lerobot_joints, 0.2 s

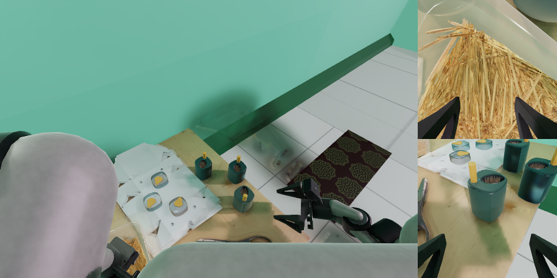R joints 33 64 1 -117 24 -17 -50, 358 -153 68, 29 89 -36, 95 -31 0, 85. L joints -14 99 -75 -135 -43 15 -33, 182 278 37, -3 -5 -100, -88 47 0, 55. Torso joints 240. Base. Camera 65 60 653, 69 0 -72, 0 -100 0
{"right_j1.pos": 32.9, "right_j2.pos": 64.3, "right_j3.pos": 0.8, "right_j4.pos": -117.0, "right_j5.pos": 24.2, "right_j6.pos": -16.9, "right_j7.pos": -50.2, "right_grip.pos": 94, "left_j1.pos": -14.1, "left_j2.pos": 99.2, "left_j3.pos": -74.7, "left_j4.pos": -134.6, "left_j5.pos": -43.1, "left_j6.pos": 14.7, "left_j7.pos": -32.7, "left_grip.pos": 62, "t1.pos": 240.0, "forward.pos": 0.0, "left.pos": 0.0, "turn_left.pos": 0.0}

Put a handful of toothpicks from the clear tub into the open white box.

{"right_j1.pos": 32.9, "right_j2.pos": 64.3, "right_j3.pos": 0.8, "right_j4.pos": -117.0, "right_j5.pos": 24.2, "right_j6.pos": -16.9, "right_j7.pos": -50.2, "right_grip.pos": 95, "left_j1.pos": -13.8, "left_j2.pos": 98.7, "left_j3.pos": -74.6, "left_j4.pos": -134.1, "left_j5.pos": -43.2, "left_j6.pos": 14.7, "left_j7.pos": -32.6, "left_grip.pos": 62, "t1.pos": 240.0, "forward.pos": 0.0, "left.pos": 0.0, "turn_left.pos": 0.0}
